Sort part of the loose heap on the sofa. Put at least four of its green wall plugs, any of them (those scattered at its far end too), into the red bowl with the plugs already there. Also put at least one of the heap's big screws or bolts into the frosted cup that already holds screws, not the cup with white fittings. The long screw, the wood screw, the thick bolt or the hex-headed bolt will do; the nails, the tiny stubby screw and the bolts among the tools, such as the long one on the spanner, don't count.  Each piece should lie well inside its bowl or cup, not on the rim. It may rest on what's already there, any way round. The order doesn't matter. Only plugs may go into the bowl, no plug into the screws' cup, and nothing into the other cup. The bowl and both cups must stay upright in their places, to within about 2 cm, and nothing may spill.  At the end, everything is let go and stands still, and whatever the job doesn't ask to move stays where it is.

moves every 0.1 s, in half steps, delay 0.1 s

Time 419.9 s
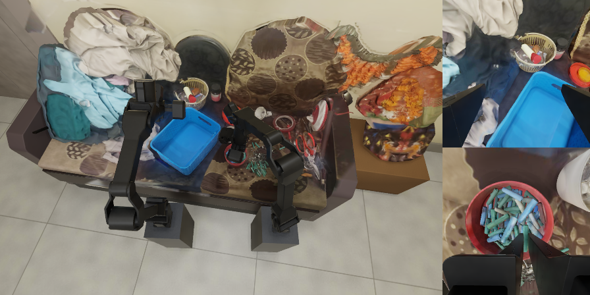C563 R517731367500600499530501595004 L445674384503566575600501495087

R508488502500500500512
R512478503
R548480510500488500500
R579488514500476498500
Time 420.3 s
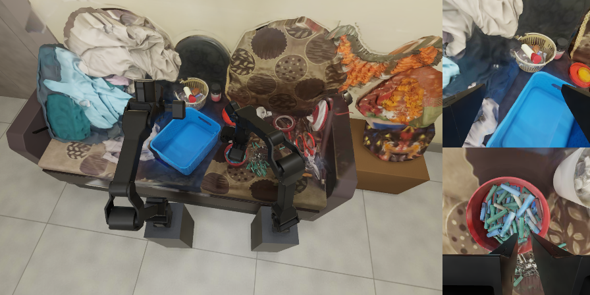C563 R519729367500600499530501596015 L445674384503566575600501495087

R607494519500464496500
R615498521502458496500
R621500521502452498500
R621500519500450496500
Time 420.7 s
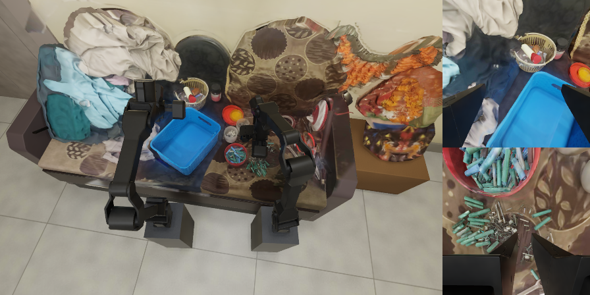C563 R540728371500600499505501600015 L445674384503566575600501495087

R609500519500450496500
R597502520500452496500
R575514515500456498500
R557522511500460498500
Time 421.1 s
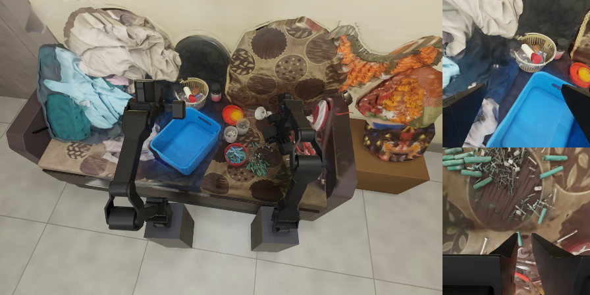C563 R560728374500600499471501596015 L445674384503566575600501495087

R530524507500474500500
R514522501500488500500
R502512500
R500504500
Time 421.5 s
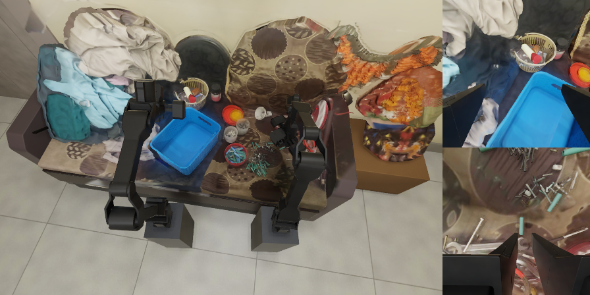C563 R566733375500600499457501590015 L445674384503566575600501495087

hold
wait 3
R502512500
R502524498
R502532496
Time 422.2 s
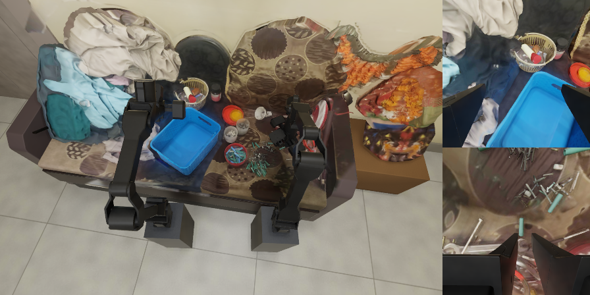C563 R566735375500600499457501590015 L445674384503566575600501495087

R500534498
R500528500
R500524500
R502516500
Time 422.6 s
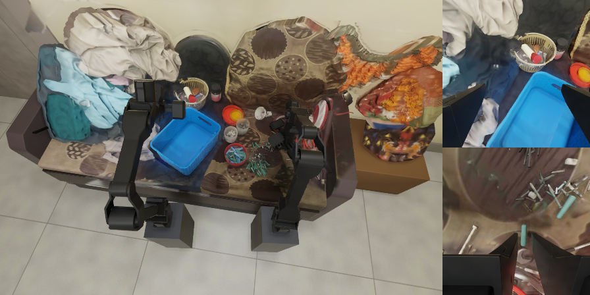C563 R566740374500600499457501590015 L445674384503566575600501495087

R500512500
R500506498500502500484
R500504498500502500484
R500502498498500500495
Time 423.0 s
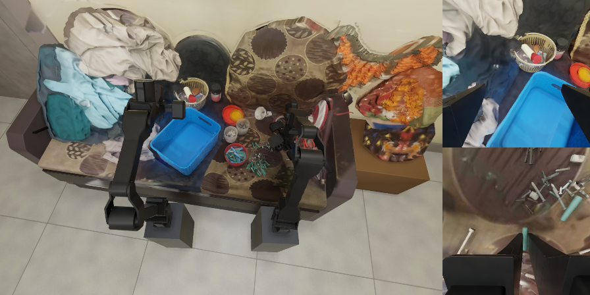C563 R567742374501600499457501590004 L445674384503566575600501495087

hold
hold
hold
hold
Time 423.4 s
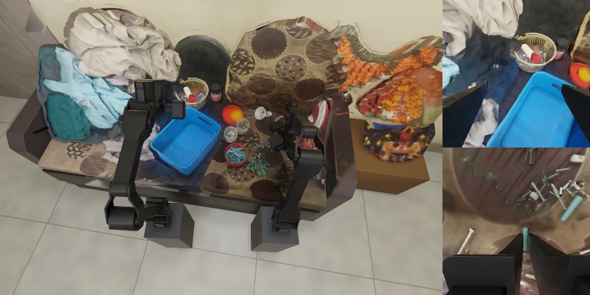C563 R567742374500600499457501590004 L445674384503566575600501495087

R500488500
R500476500
R494450498500502500496
R488430495
R453434484502506500496
